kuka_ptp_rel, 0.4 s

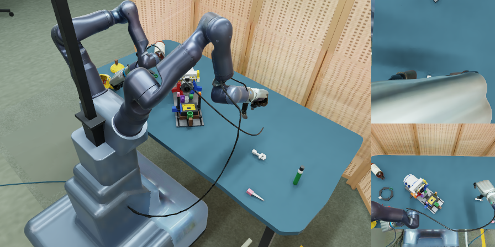R joints 93 -52 -52 -114 -41 58 1, 432 -311 201, -3 17 -98, 98 19 0, 56, tips -13 84 130, -27 130 150, -30 77 98, -43 78 81, -58 81 72. L joints -94 -89 -10 -92 -100 88 -22, 263 277 102, 54 8 -84, -40 90 -17, 20, tips -3 92 114, 16 110 146, 17 78 90, 32 83 76, 51 85 69. Camera -399 -758 994, 52 50 -69, 70 -71 1

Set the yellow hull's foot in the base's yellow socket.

R: GRIP(60.1)
L: PTP_REL {A1 10.55, A2 8.81, A3 -1.44, A4 -4.58, A5 0.43, A6 -2.55, A7 -7.07}
L: GRIP(25.0)
